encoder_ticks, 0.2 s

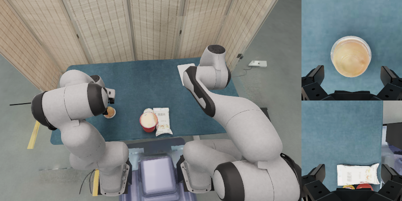R joints 0 -41 0 -153 1 112 45, 332 -243 324, 1 1 -100, -100 0 -1, 85. L joints 4 1 6 -158 1 159 53, 385 323 81, -1 1 -100, -100 -3 1, 85. Camera -181 20 1123, 51 0 -86, -3 -100 -1
2051,1579,2053,308,2060,3326,2563,85,2097,2060,2114,255,2059,3852,2650,85

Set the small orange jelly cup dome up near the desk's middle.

2051,1579,2053,308,2060,3326,2563,85,2097,2067,2113,257,2054,3857,2653,85
